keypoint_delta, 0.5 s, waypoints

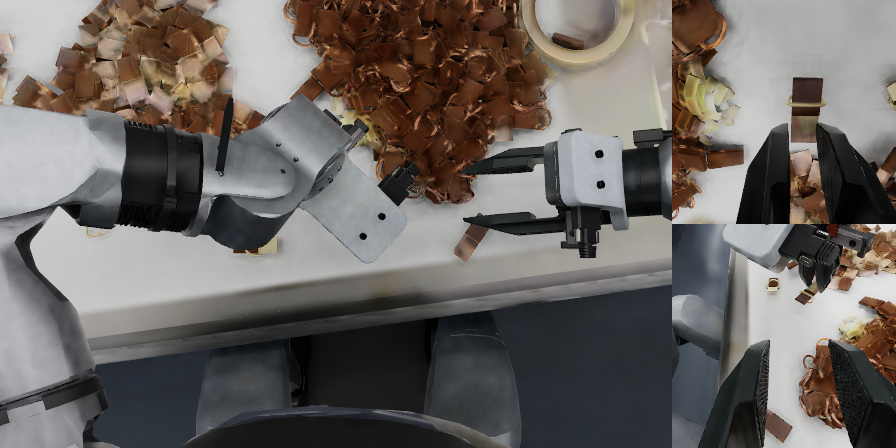R 90 611 69, -93 37 -3, -1 3 100, 32. L -46 671 92, -4 100 5, -67 1 -74, 14. Camera 715, -3 100 8, 100 3 0

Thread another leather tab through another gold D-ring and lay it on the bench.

R525489513515535500517533509 L515515491493497524479498500
